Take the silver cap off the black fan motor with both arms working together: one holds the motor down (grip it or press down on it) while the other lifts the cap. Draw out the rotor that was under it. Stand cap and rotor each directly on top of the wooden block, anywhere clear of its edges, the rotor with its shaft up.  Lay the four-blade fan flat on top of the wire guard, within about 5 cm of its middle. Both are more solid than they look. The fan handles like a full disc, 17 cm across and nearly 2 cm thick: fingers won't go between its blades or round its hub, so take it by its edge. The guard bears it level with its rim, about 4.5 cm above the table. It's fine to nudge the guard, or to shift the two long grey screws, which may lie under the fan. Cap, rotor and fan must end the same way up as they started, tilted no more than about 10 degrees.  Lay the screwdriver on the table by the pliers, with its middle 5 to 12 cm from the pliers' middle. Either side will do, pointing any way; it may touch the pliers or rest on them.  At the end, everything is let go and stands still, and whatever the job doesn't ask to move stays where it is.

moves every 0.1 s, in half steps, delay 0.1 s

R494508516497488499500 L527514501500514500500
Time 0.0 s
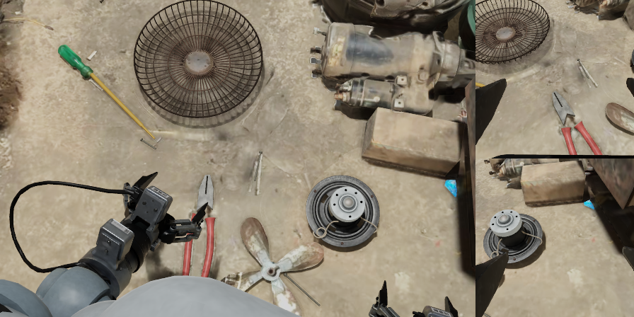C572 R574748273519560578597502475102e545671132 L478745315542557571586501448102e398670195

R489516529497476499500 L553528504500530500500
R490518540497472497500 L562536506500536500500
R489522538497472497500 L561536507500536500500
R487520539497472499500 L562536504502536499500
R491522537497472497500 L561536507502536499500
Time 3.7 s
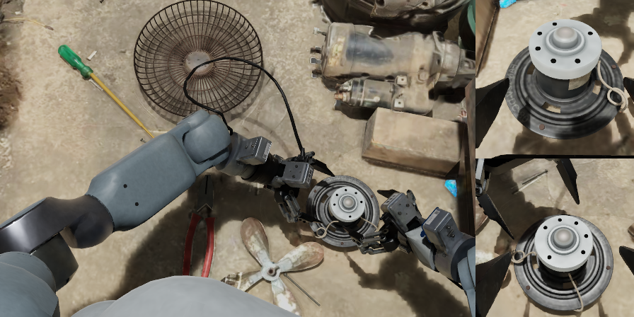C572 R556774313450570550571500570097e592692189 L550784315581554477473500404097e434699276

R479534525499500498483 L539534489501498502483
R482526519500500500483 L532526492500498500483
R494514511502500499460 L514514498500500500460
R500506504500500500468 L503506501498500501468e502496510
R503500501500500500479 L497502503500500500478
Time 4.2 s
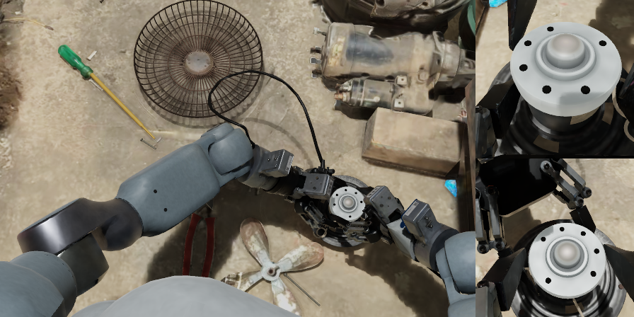C572 R552780317450571550571500571067e588695194 L557789314581554478473500404064e442700276

R501500502500500500486 L497502499501500502489
R500500500500502500486 L497502499501500502489
R500498500500502500486 L498500501500500500489
R500488500
R500476500
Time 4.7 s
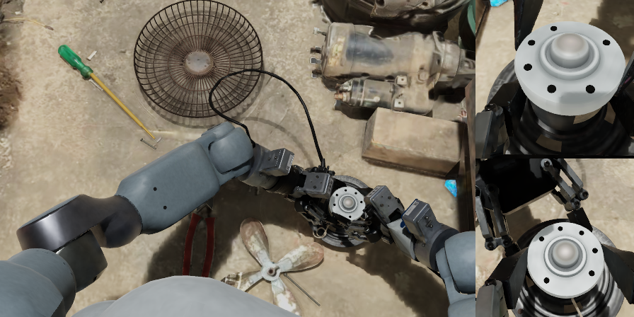C572 R552779317450571550571500570067e589695194 L557789314581554478473500404064e442699277

R501468502
R501470502
R500474500
R502478499
R502482499 Le492494510
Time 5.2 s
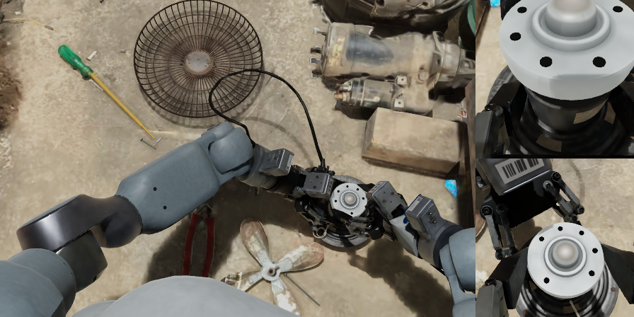C572 R552773317450571550571500570067e590694193 L557789314581554478473500404064e442699278

R502484499 Le491494513
R500484500
R502482499
R502488499
R502494499
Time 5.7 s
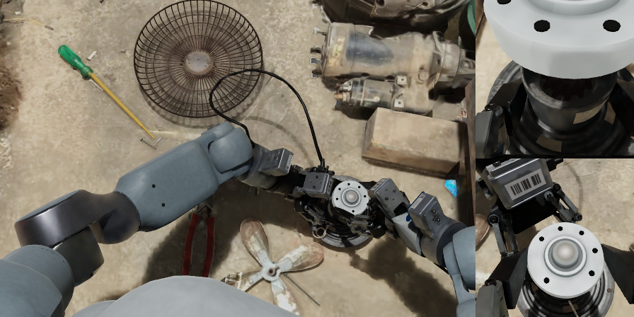C572 R552769317450571551571500570067e590694192 L557789314581554477473500404064e441699279

hold
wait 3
R521500517500514500490
R542500533500528500490
R549500543500532500490
R548500542500532500490
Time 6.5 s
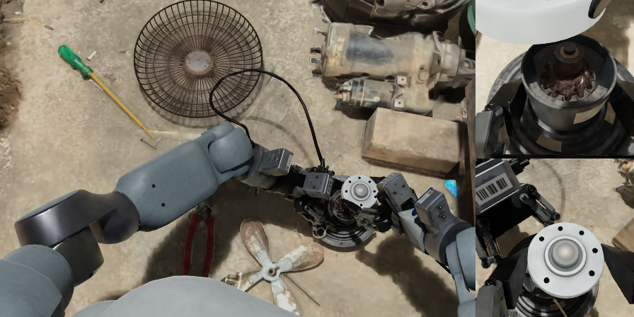C572 R559769323459571557581500559067e588695191 L557789314581554477473500404064e441699279

R549498543503534501490
R548500542501534502490
R548502542500534500490
R551500544500534500490
R549500543501534502490
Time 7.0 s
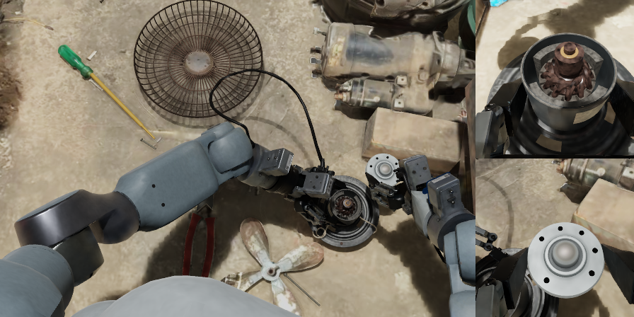C572 R572769333478571567595500532067e579699194 L557789314581554477473500404064e441699279

R551500543501534502490
R550498545500534500490
R551498544500534500490
R529496529503520501490
R527498525501518502490e496502520
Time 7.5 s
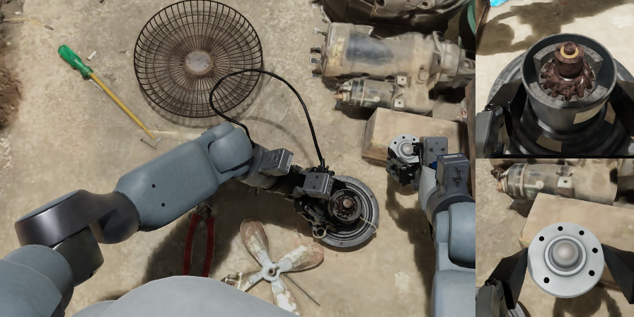C572 R583769343496571571600500505067e570703201 L557789314581554477473500404064e441699279

R532500527500522500490e498500525
R529498529501520497490
R511498519500510500490
R513502514500508500490
R518498516500512500490e511496515
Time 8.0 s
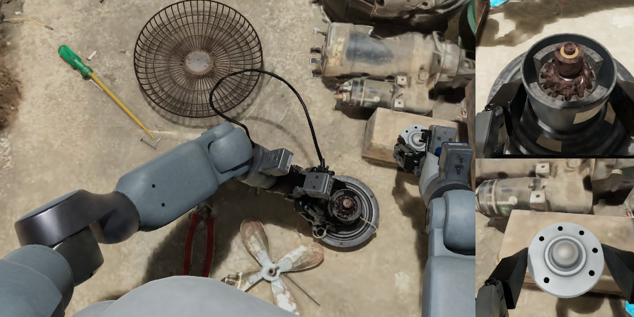C572 R589770347506571570600500491067e568703206 L557789314581554477473500404064e441699279

R515498517500512500490e516494515
R513498514499506498490
R514500511500506500490
R514500511500508500490
R510498513502508499490e514496511
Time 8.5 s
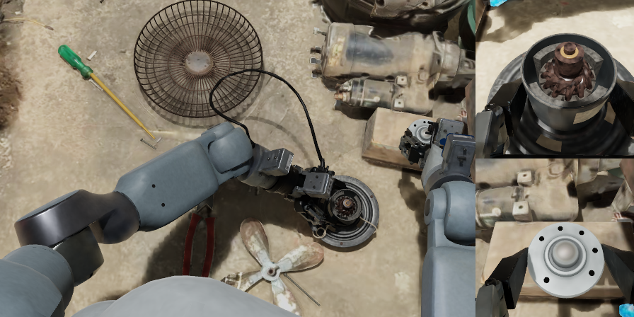C572 R593770350512571569599500483067e570703208 L557789314581554477473500404064e441699279

R508498512502506499490e524492509
R507498506
R503498503
hold
hold
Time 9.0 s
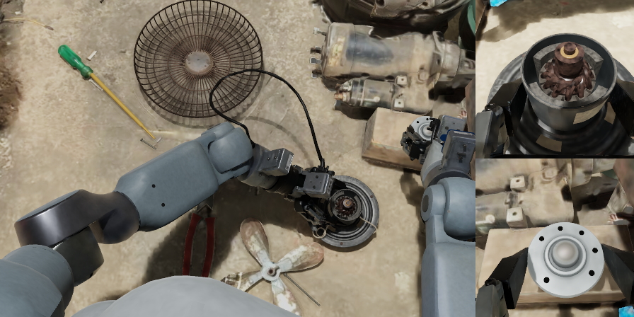C572 R594769351514571570598500481067e572702210 L557789314581554477473500404064e441699279

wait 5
R503512505 L498500501500500500517
R504522509 L498500501500500500517
R504530509 L496496500500500500524
R501528511e522490519 L497494499500500500515
R499522507e526490512 L478478504499500498509
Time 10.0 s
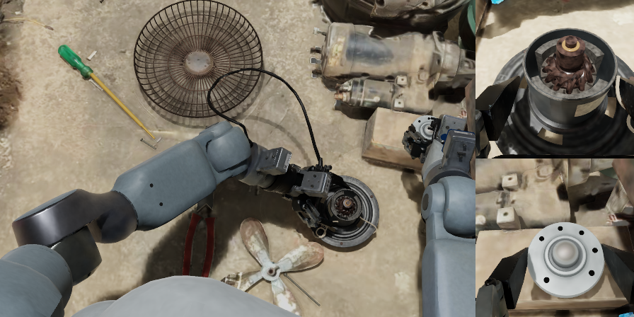C572 R595774353514570570598501480067e573702212 L555789314580555478473500404087e438698279

R503516501 L456464509
R499512498 L444458513
R499512498 L447458509
R498508501e520492504 L453468500505508506500
R496506502e524490504 L455480492510514513500
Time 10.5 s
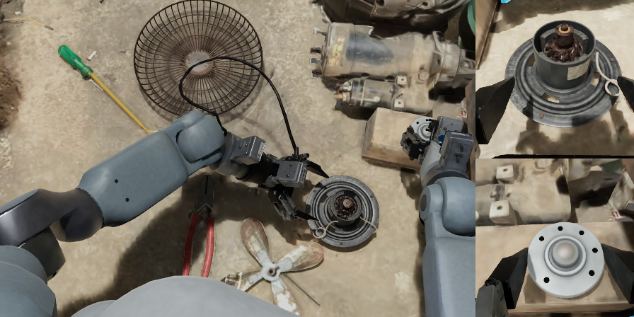C572 R595777353514570570598501480067e576700213 L541782317579557478473500404089e426696279

L464486484515520517500
R500502500 L466494478516524521500
R499502498500500500514 L468496478517526523500
R499500498500500500507 L468498479519526522500
R499498498498500501510e519492502 L468500478519526522506
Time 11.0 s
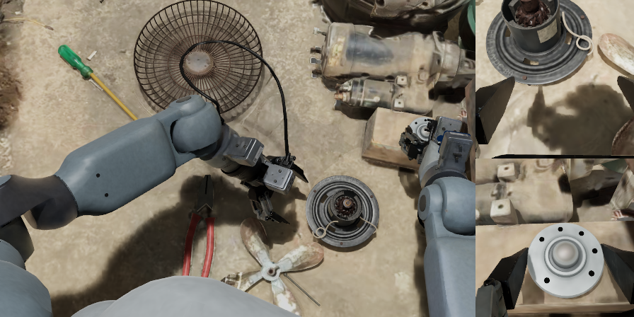C572 R595777354514570570598500481075e579699214 L529782314560575474454507411089e418691283

R499498498498500501505e522490501 L466500474518526525506
R501494502 L467500476518526525506
R496494502 L468500478517526523500
R497484497 L465502477517526523500
R496474495 L465502477517526523500
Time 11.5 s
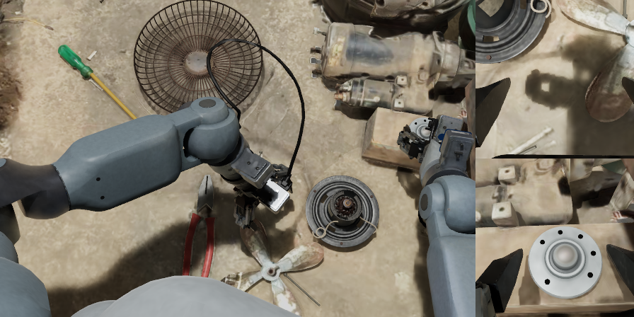C572 R595775353514571569598500481079e582698213 L518784310535591478435507425096e416687288

R493466494e522492485 L467500476517526523500
R491462491e526490484 L465502477517526523500
R485462487 L468508478515526524505
R478464486 L472512478515524524505
R483484486 L490506483509514514500
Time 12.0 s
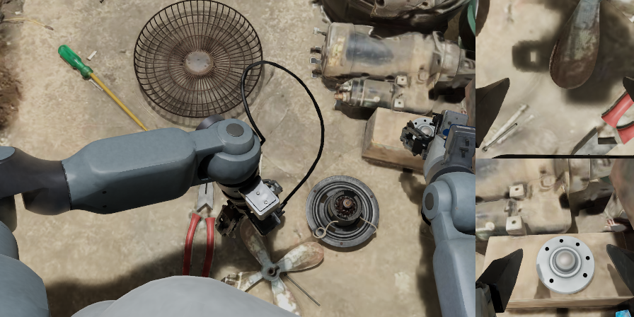C572 R593766351514571569598500481079e586696210 L507787306510599488419501441099e416684292

R490490489e520490491 L497508484502506504500
R493492490e525488493 L494514492e496494506
R493490494 L491518491e494492507
R489490496 L490516492
R493494494 L493512494
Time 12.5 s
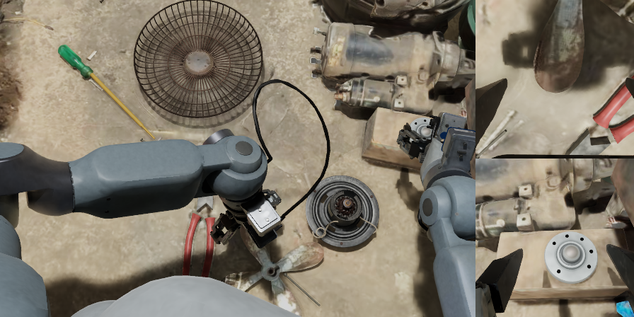C572 R591763350514570570598500481079e589695208 L505790304508599489418500443100e417684293

R494498492e522488496 L495512494
R494498492e528484498 L493514490
R496494495 L491514491
R493494499 L495508494
R497498499 L500504496
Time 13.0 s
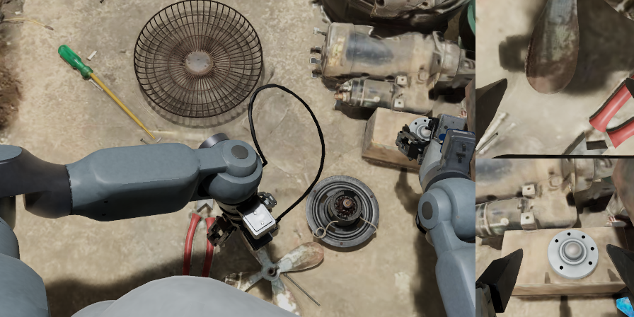C572 R591762348514571569598500480079e592693207 L503792303508599489418500443100e416684293

L503502497
R498502496 L503500497
R497502497 L503500497
L505500496
R499504498 L505500496
R499504498 L505500496
R497502499 L503500497
R497502499
R497502497
R497502497
R497502499
R499504498
R499504498
R497502499 L502516499500504500500
R497502499 L503532501500506500500
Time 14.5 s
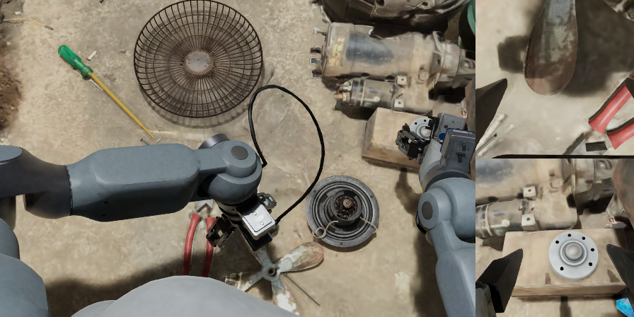C572 R591762348514571569598500480079e592693207 L504793302508599489417500444100e417684293

R497502499 L503540505500506500500
R497502499e520486504 L502540508500506500500
R497502499e525484506 L506524493
L513508481
L528500480503512501500
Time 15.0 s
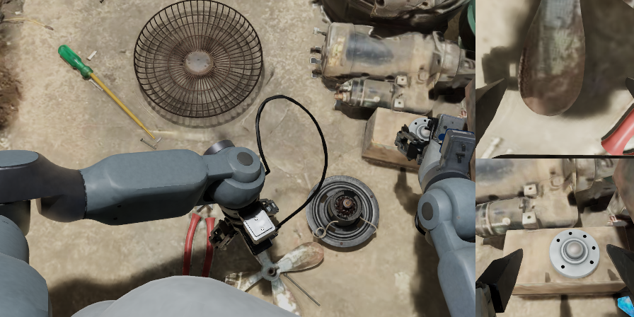C572 R590762348514571569598500481079e595691208 L506801301507599488415500447100e423687293

L539500484505522502500
Re520486506 L548498493508530503500
Re523482507 L548498500511536504500
L550498499511538504500
L549500497510536502500
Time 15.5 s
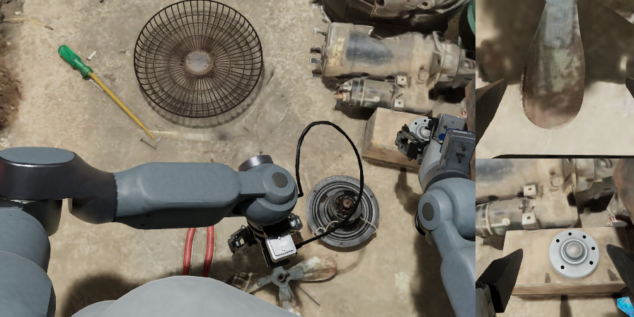C572 R590762348514571569598500481079e598689209 L517801298502600494404500473100e433688295

L548500495510536502500
Re516486506 L546500494512536501500
Re519484507 L548498489512536501500
L546500485511538499500
L548500484511538499500
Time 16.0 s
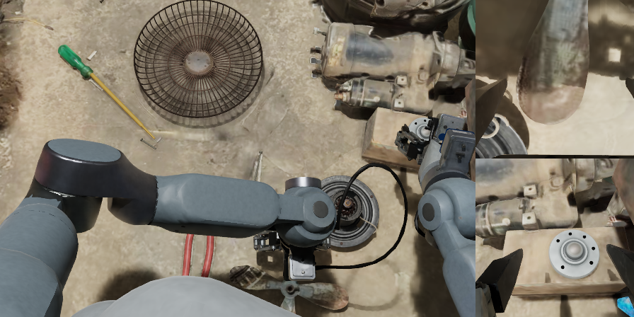C572 R590762348514571569598500481079e600687210 L529801295501600503400501506101e446688297

L545500483511536499500
L548498480510536498500
Re516486506 L547498478510538498500
Re519484509 L544500475510536498500
L541500474509536496500
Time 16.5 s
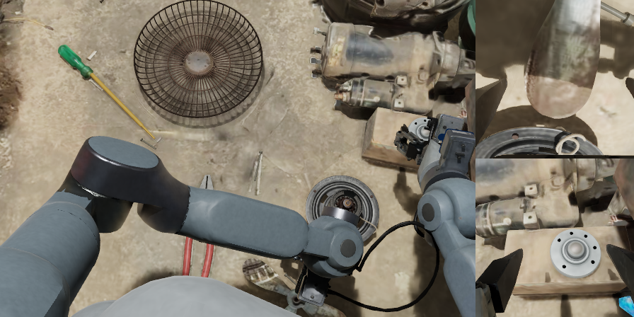C572 R590762348514571569598500480079e601686211 L541801289505599511408500538101e457688297

L537500474509534496500
L537500474509534496500
L527470487505520497500
L511440504
Re512488508 L509448509e483496510
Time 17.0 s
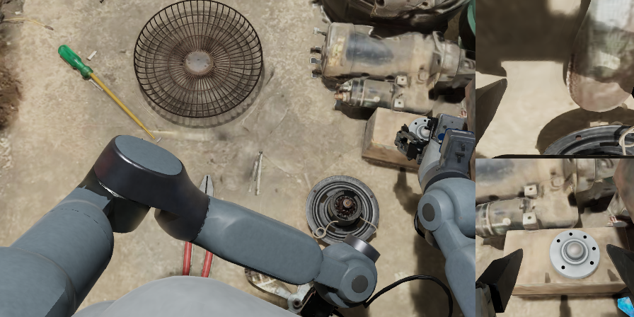C572 R590762348514571569598500481079e603685212 L547796285509599515418499557101e459686298

Re515486508 L497456499494498487495e450498510
L478456490487494482495
L465466490484492474488
L468476484483492468490
L458486484483490468485
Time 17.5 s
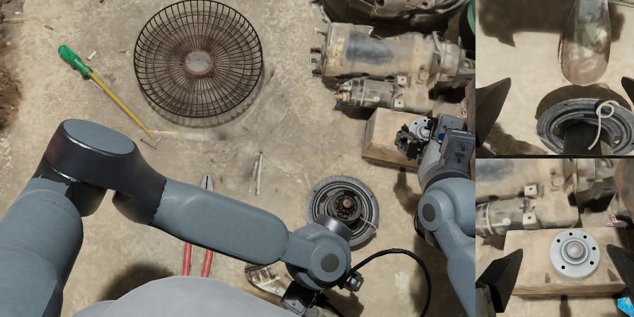C572 R590762348514571569598500481079e605683212 L542788284526596506417519552090e442683302

L457488483480490467490
R481506478500484500495 L458486486480490467485
R464512455500468500495e541464470 L455488488481490469490
R458516442500462500491e545458464 L457488487483490468485
R453514442499460498493 L456490490483490468490
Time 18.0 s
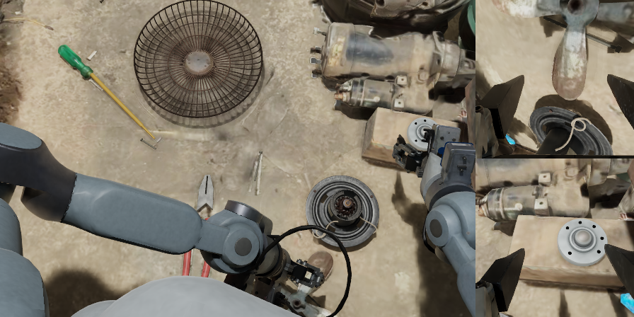C572 R585764341501571571600500498073e610678208 L532785281553584494424551539071e415677299

R451512446500462500490 L453492489482490471485
R452512445500462500493 L453494493482490471489
R455514446500462500491 L451496494484490470485
R455512446500460500494 L447498496484490470490
R455514446500460500490 L447500496483490473485
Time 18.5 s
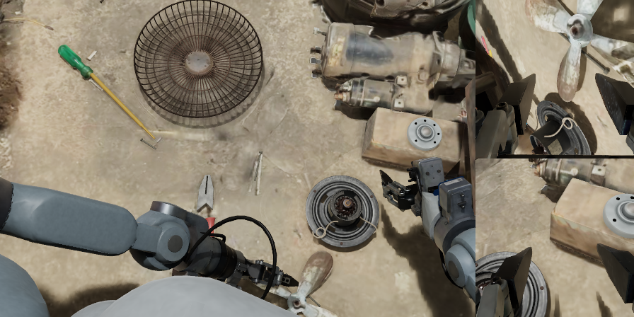C572 R573767328477570567594500533060e616671202 L522781276576563485441577523050e399672293

R459514444499462498493 L448502498483488473489
R463514449497466499490 L458506500486490474485e484514466
R469512457498472501493 L465516501488492479490
R476508467500476500500e500498496 L477514502490492483493
R486506480499486498500 L486510502494496492500
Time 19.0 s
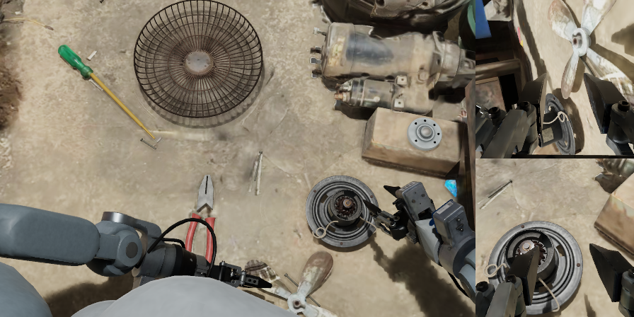C572 R564770316459571557581500559048e619667201 L514781275590541485459591508032e396674286

R488504484500490500494 L493518503
R485504483500488500495 L500518504
R486506480498488501500 L501518502
R489504485500490500500 L498518501
R492504488500492500500 L499516498
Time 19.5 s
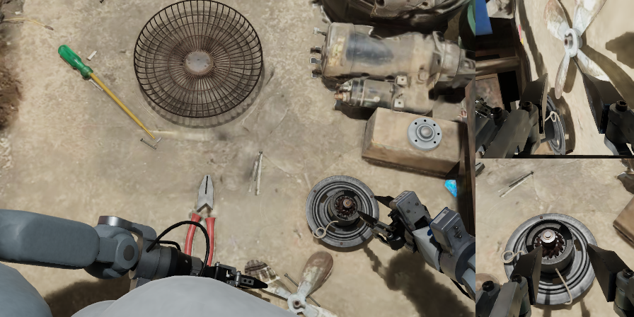C572 R561771313454570554575500566043e619666201 L513785275590541485460591507032e398677285

R490506487500492500500 L499514498
R490504487500492500500 L499514498
R490504487500492500500 L499514498
R495502494 L499508498
L498504501
